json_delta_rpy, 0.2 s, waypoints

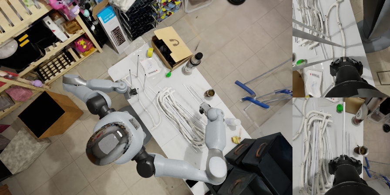R 575 -242 153, 22 17 -96, 98 -2 22, 9. L 229 210 16, 26 -25 -93, -91 26 -33, 14. Camera 166 -11 1401, 8 10 -99, 77 -64 0

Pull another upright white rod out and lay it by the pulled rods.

{"right": {"position": {"x": 32.4, "y": -19.4, "z": -55.0}, "rotation": {"roll": -9.8, "pitch": -1.9, "yaw": -0.9}, "grip": 0.00}, "left": {"position": {"x": -5.6, "y": 2.4, "z": -5.2}, "rotation": {"roll": 0.0, "pitch": 0.9, "yaw": 0.5}, "grip": 0.00}}
